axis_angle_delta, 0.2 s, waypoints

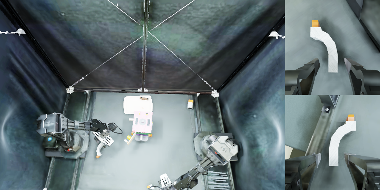R -268 -131 33, -12 32 -94, 94 34 0, 46. L -6 280 35, -27 19 -94, 57 82 0, 46. Camera -212 12 1254, 44 -1 -90, 2 -100 2

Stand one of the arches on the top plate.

right position: 0.1 0.1 0.0; rotation: 0.24 0.18 -0.95 0.3; gripper: 4.6
left position: -0.1 0.3 0.0; rotation: 0.92 0.37 -0.11 0.3; gripper: 4.6
